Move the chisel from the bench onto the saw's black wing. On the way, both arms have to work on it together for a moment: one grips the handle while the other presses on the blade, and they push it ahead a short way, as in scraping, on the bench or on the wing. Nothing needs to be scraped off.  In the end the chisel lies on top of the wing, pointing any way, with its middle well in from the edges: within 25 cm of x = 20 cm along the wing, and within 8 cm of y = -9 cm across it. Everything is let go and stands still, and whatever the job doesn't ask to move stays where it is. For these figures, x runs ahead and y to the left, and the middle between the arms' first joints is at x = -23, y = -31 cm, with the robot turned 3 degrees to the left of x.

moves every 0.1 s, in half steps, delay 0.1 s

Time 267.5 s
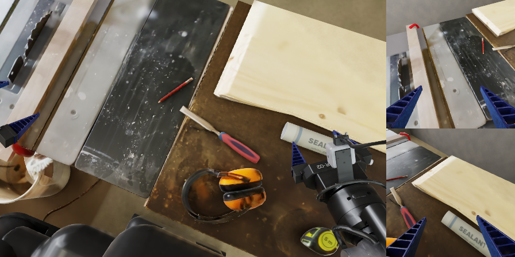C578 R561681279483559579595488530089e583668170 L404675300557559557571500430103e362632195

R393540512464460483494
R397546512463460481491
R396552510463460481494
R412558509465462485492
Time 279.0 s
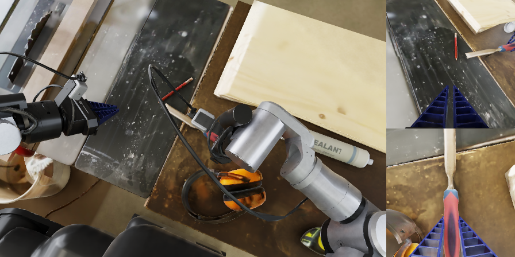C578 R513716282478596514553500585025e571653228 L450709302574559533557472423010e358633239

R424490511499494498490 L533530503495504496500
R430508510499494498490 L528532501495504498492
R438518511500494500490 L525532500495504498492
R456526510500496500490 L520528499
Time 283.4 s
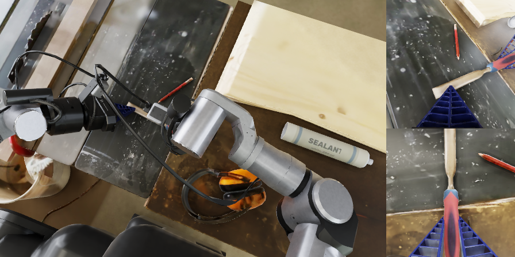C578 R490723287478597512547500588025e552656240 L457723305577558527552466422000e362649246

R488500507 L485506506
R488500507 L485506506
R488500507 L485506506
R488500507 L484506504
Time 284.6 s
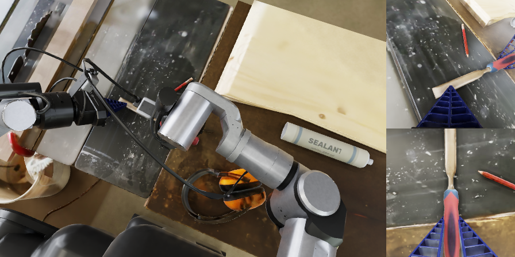C578 R483723290478597512547500588025e546653243 L451723309577558527552466422000e362651244

R491500505e495486507 L489506501
R491500505e495482507 L488506502
R494500506 L489506501
R496500505 L489506501
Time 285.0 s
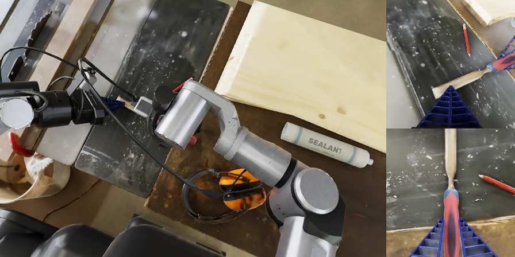C578 R482723291478597512547500588025e545651244 L450723309577558527552466422000e362652243

R496500505 L489506501
R496500505 L491506500
R496502505 L491506500e502512490
R494502506 L489506501e501514488
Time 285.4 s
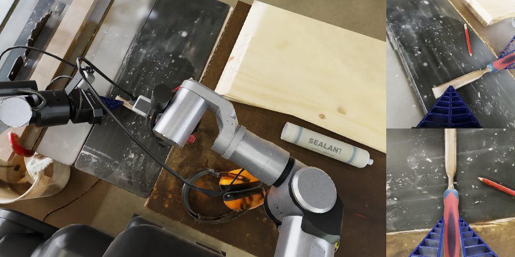C578 R481723292478597512547500588025e544651245 L449723310577558527552466422000e362652243

R494500506e494484506 L489506501
R495500503e497482506 L489506501
R496500505 L491506500
R496500505 L490506503
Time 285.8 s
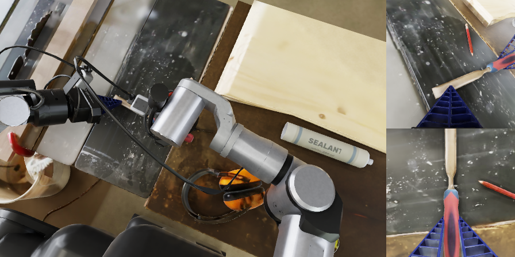C578 R480723292478597512547500588025e543649245 L448723311577558527552466422000e362654242

R496500505 L492506502
R497500504 L493506499
L495506498
L495506498
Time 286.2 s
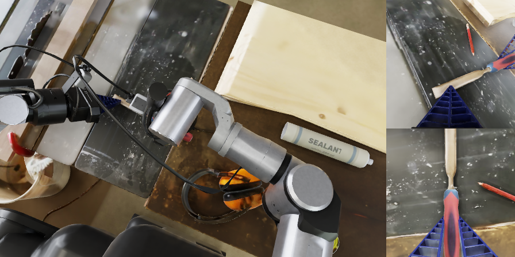C578 R479723293478597512547500588025e542649246 L447723311577558527552466422000e362654242

L495506498
L495506498
L496506497
L496506497
L496506497
R500504500503498501490 L496498497
R500510500505498504490 L496490497
R502508499502500504533 L496470497
R505506497498500501533 L497452499
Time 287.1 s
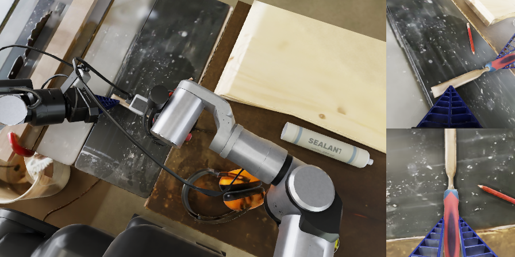C578 R479724293476596514546499589027e543649245 L446722311577558527553466422000e362652241

R503500496497500499527 L489438497
R504498498499502498508 L480432492
R504482498 L465428489
R503468496e507472505 L456428485
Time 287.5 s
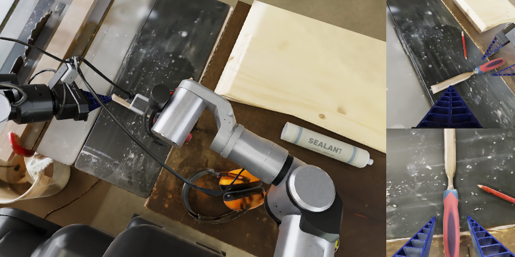C578 R479723293476596514547499588057e544648245 L442710309577558527553466422000e359644238

R514442492e522460504 L449432484
R528424489 L448436483
R547414477 L452446487
R560414468 L458454489
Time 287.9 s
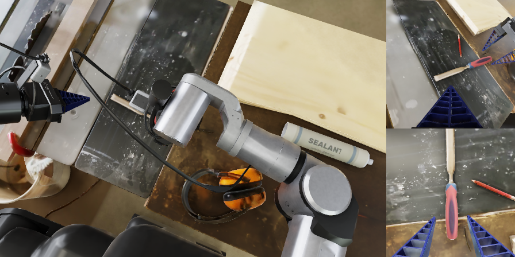C578 R482710291476596513547500588057e548642245 L432697305577558526553466422000e357639229

R564426466 L467466493
R560438468 L475474495
R546458476 L486482499e501510486
R530474484 L491486500e502512490
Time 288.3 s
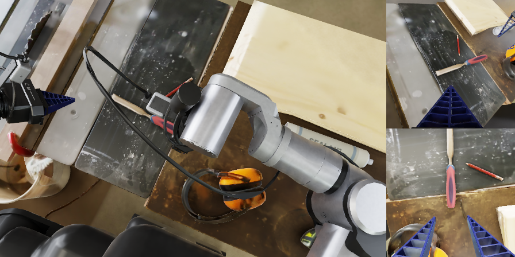C578 R493696285475596514547499588057e559635242 L426691303577559526553466422000e356638224

R515488490 L497490504
R509498495 L499494503
R507502496 L501496502
R507502496 L501496502
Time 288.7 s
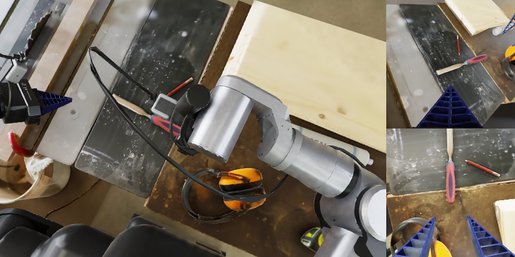C578 R496693284476596514547499588057e562633240 L425690303577558526553466422000e356640223

R505502497 L501496502
R505502497 L501496502
R504502498 L501496502
hold
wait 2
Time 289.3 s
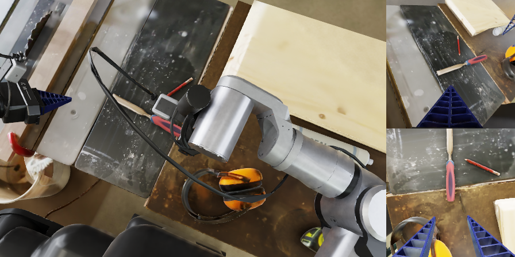C578 R496693284476596514547499588057e562633240 L425690303577558527553466422000e356640223

hold
hold
hold
hold
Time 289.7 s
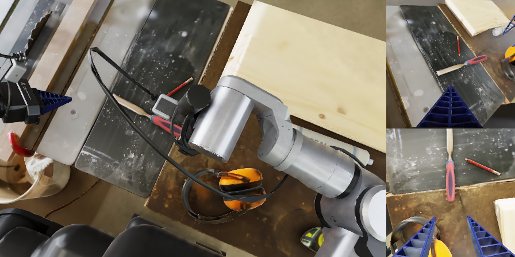C578 R496693284476596514547499588057e562633240 L425690303577558527553466422000e356640223

hold
hold
hold
hold
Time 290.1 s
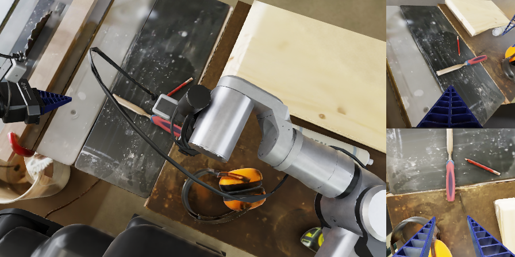C578 R496693284476596514547499588057e562633240 L425690303577558527553466422000e356640223

hold
hold
hold
hold
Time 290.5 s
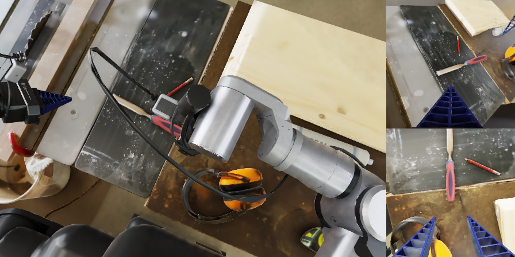C578 R496693284476596514547499588057e562633240 L425690303577558527553466422000e356640223

done
